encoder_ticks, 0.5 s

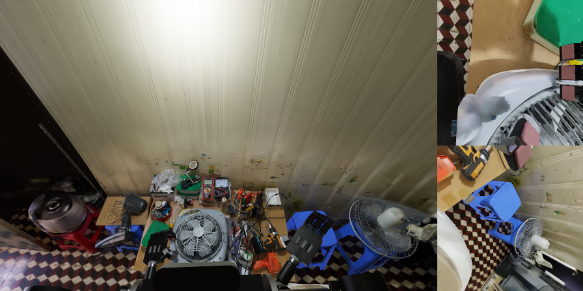R joints 95 -78 -132 -109 -91 86 63, 350 -470 397, 93 2 -37, 1 -100 -2, 117, tips -37 85 167, 68 210 227, 66 238 202, 64 257 170. L joints 92 100 73 58 36 31 144, 407 235 130, 44 -87 -21, -66 -48 58, 84, tips -26 -97 159, -2 -183 189, -8 -206 164, -9 -223 134. Camera -48 -41 1521, 69 -2 -73, -4 -100 -1
3126,1156,544,803,1017,3028,2770,117,-37,85,167,68,210,227,66,238,202,64,257,170,3098,3189,2882,2705,2460,2396,3688,84,-26,-97,159,-2,-183,189,-8,-206,164,-9,-223,134

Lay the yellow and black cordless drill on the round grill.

3126,1156,544,803,1017,3028,2770,117,-37,84,167,68,210,227,65,238,202,64,257,170,3089,3189,2882,2700,2461,2392,3687,83,-26,-97,159,-2,-183,189,-8,-206,164,-9,-223,134
